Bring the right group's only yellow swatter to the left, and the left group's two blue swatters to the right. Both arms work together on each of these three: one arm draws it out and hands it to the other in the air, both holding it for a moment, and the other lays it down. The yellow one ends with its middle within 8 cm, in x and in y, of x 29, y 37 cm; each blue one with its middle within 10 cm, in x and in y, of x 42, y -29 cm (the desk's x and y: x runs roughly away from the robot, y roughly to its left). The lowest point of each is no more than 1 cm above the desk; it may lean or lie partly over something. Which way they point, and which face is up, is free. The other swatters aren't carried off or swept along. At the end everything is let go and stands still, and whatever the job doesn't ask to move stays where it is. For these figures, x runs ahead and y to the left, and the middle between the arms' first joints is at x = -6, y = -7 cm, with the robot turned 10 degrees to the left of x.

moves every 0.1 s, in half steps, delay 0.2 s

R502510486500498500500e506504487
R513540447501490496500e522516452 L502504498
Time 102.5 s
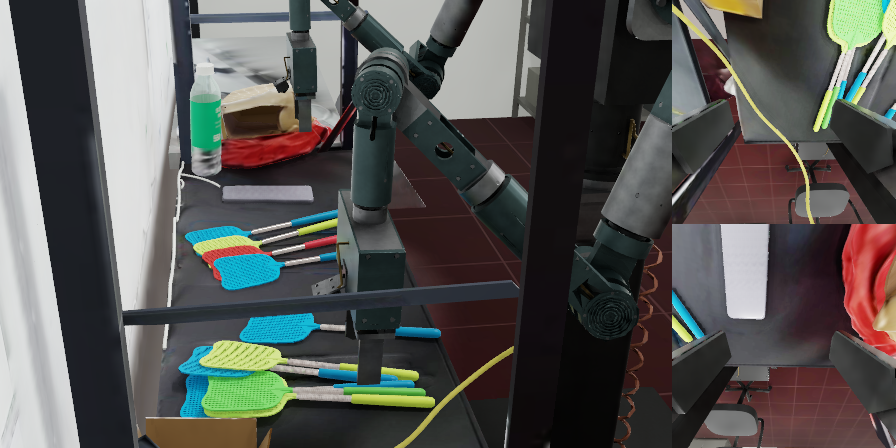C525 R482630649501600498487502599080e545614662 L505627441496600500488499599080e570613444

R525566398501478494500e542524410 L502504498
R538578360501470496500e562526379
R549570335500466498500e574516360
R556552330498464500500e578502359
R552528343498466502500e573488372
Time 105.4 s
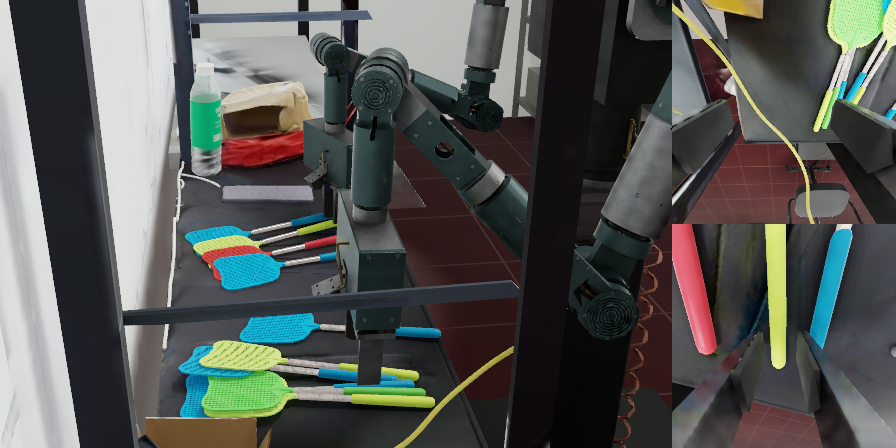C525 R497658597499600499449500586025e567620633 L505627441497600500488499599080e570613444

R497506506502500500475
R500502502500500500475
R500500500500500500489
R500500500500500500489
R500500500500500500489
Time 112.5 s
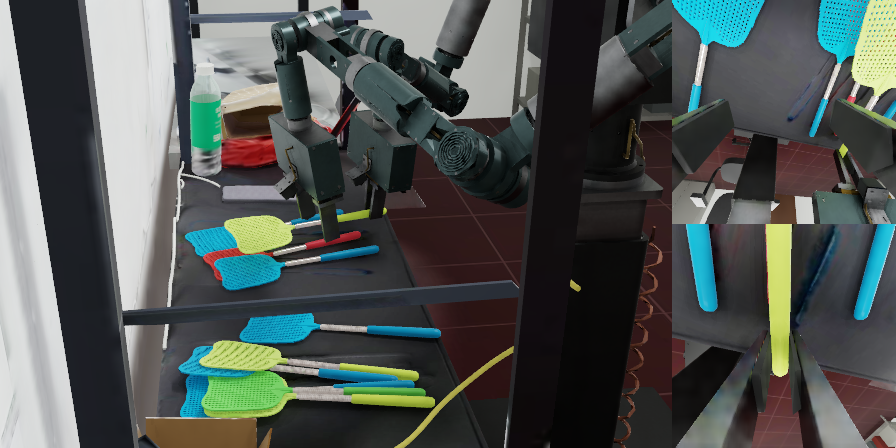C525 R514651583492600506457491590012e554617648 L492635540515599507458500591080e535581472

R514466373490500497490e511468397
R512476421494500499490e508478438
R506490469e503492478
R501498494
hold
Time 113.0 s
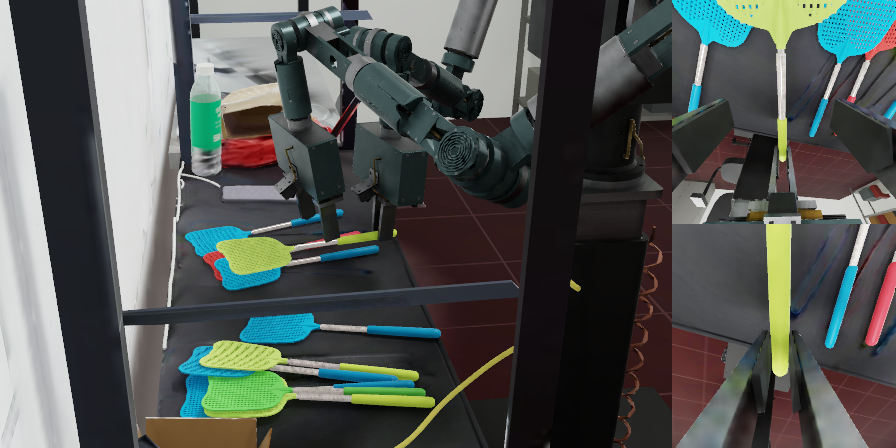C525 R516644551494600497458500591012e556610621 L492635540515599507458500591080e535581472

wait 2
R500480500e495496495
R498444504e484484484
R496436501e482482482
R496466498e489490489
R500492500
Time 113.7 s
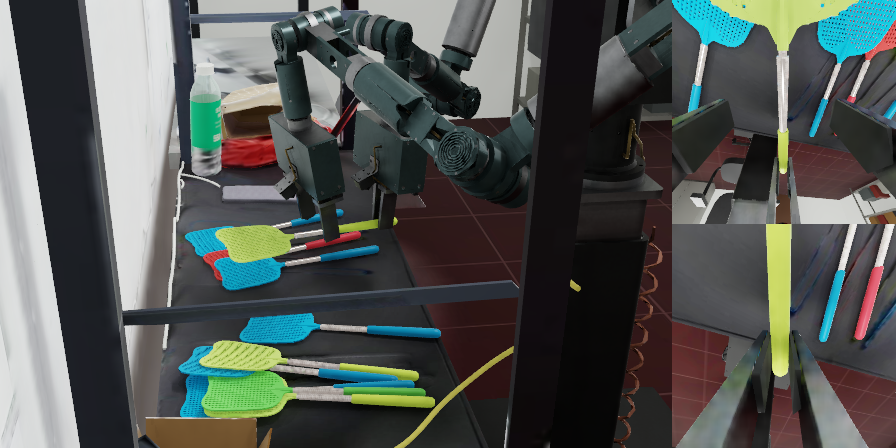C525 R516637552494600498458500591012e554609619 L492635540515599507458500591080e535581472

hold
hold
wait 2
L500500500500500500460
L500500500500500500460
L500500500500500500460
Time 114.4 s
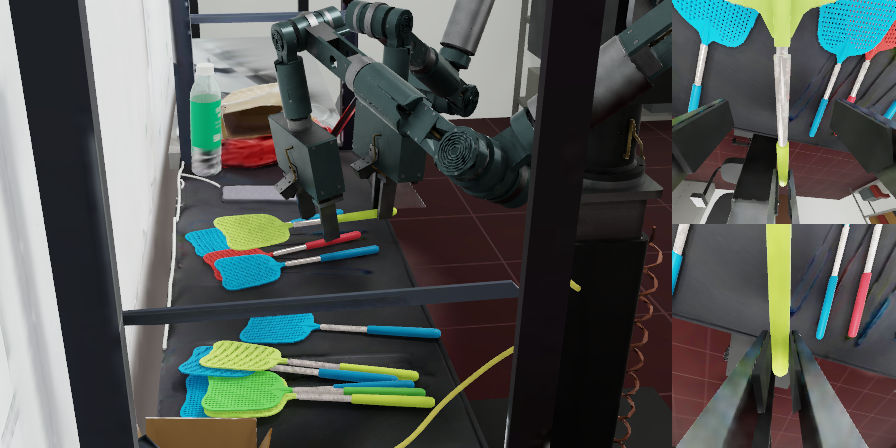C525 R516635551493600497458500591012e553608618 L492635540515599507458500591070e535581472

L500500500500500500460
L500500500500500500472
L500500500500500500491
L500500500500500500494
L500500500500500500494
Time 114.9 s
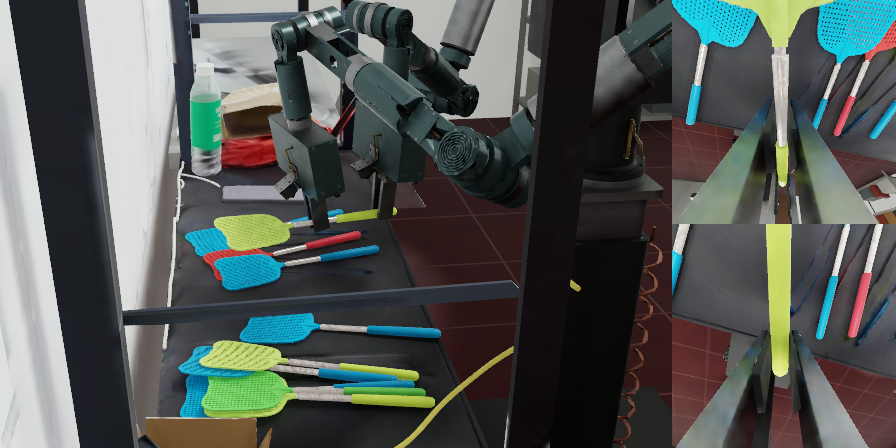C525 R516635551493600497458500591012e553608618 L492635540515599507458500591007e535581472

L500500500500500500494
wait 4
R500500500500500500514
R500500500500500500513
R500500500500500500505
hold
hold
hold
